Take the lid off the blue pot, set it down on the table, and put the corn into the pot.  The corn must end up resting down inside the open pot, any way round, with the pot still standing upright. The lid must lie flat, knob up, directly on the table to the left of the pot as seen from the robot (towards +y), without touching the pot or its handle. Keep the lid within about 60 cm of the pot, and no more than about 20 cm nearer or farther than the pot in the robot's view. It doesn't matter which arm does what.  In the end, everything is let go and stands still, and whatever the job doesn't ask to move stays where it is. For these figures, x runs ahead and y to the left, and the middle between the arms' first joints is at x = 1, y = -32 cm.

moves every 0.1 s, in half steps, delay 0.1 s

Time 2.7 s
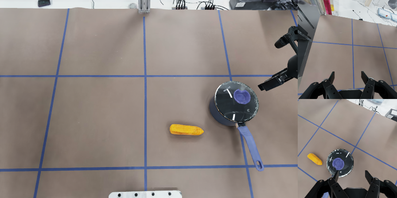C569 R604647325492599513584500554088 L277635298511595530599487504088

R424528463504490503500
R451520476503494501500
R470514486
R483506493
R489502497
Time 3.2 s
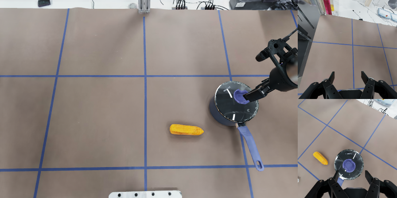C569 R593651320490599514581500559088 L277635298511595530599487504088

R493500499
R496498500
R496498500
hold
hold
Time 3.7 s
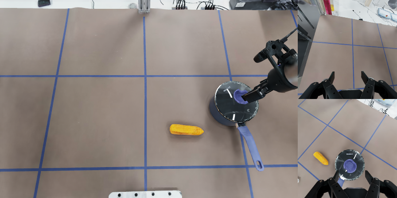C569 R592651319490599514581500559088 L277635298511595530599487504088

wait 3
R498522501
R496544502
R496570505
R494586505
R495588507
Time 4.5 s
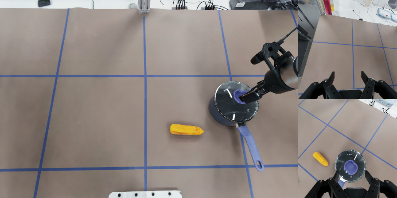C569 R591655320490598514581500559088 L277635298511595530599487504088

R495582507
R495570507
R495560507
R498542505500500500460
R499528503500500500460
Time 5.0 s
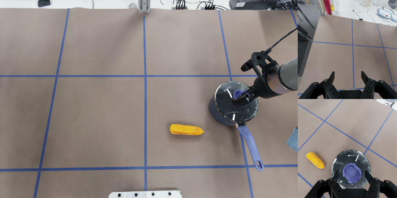C569 R590667321490598514581500559088 L277635298511595530599487504088

R501516502500500500460
R501508502
R501504502500500500460
R503502501500502500460
R502502499500502500460
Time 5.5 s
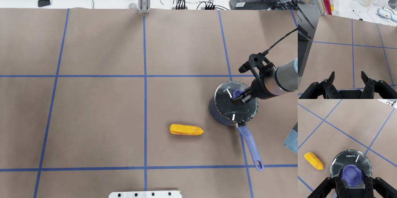C569 R590669321490598514581500559062 L277635298511595530599487504088

R502502499499502498460
hold
hold
R502484499
R502466499
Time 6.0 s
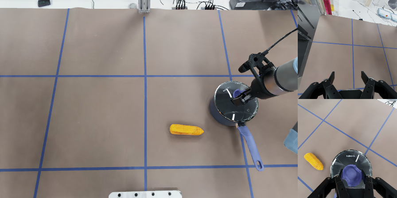C569 R590669321490598515581500559062 L277635298511595530599487504088

R489436501
R475408504
R429408510
R384416515
R345440518
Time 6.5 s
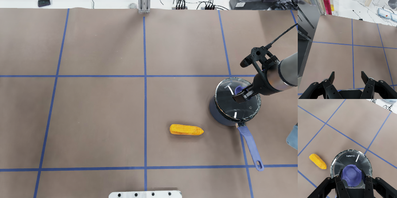C569 R587660322491599514581499558062 L277635298511595530599487504088

R317462521
R302478522
R294490524
R289494524
R288496525
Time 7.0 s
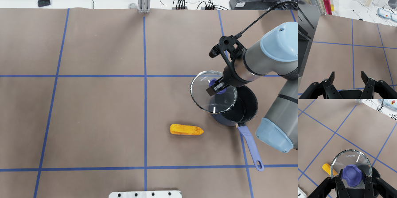C569 R560654325490599514581499558062 L277635298511595530599487504088

R287496523
R287496523
R287500523
R287504523
R302540522
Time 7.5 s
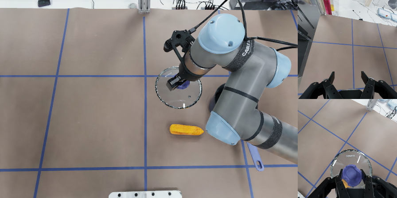C569 R528654329491599514581499558062 L277635298511595530599487504088

R317572521
R359610515
R396638512
R436642507
R462638504
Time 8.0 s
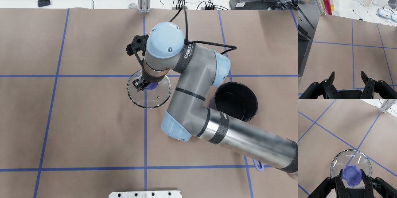C569 R504666332491599514581499558062 L277635298511595530599487504088

R480612501
R489588501
R496558500
R496534500
R497518499
